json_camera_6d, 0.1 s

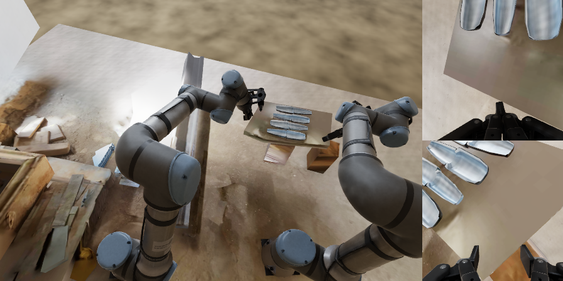R 526 -11 1057, -49 34 80, 81 -15 56, 60. L 190 -126 1131, 37 32 87, -7 94 -32, 0. Camera 1063, 3 -57 -82
{"right": {"position": [0.526, -0.011, 1.057], "rotation": [-0.318, -0.926, 0.202, 0.811, -0.155, 0.565], "gripper": 0.060}, "left": {"position": [0.190, -0.126, 1.131], "rotation": [0.926, -0.061, -0.372, -0.067, 0.944, -0.323], "gripper": 0.000}}

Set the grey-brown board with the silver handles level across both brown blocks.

{"right": {"position": [0.537, 0.000, 1.046], "rotation": [-0.319, -0.928, 0.194, 0.808, -0.159, 0.568], "gripper": 0.060}, "left": {"position": [0.209, -0.112, 1.116], "rotation": [0.921, -0.060, -0.386, -0.073, 0.944, -0.321], "gripper": 0.000}}
